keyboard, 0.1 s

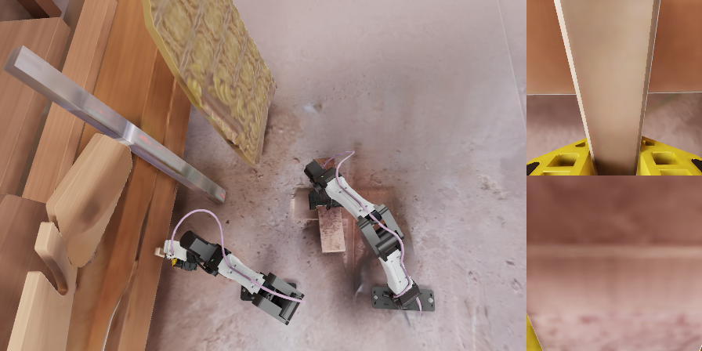R 12 1359 438, -1 100 -1, 100 1 4, 83. L -521 1253 243, -86 51 4, 7 4 100, 23. Camera 1420, -16 91 38, 99 17 0

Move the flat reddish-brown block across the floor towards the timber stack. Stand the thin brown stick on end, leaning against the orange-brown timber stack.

R> f2 x41 L> f4 x23
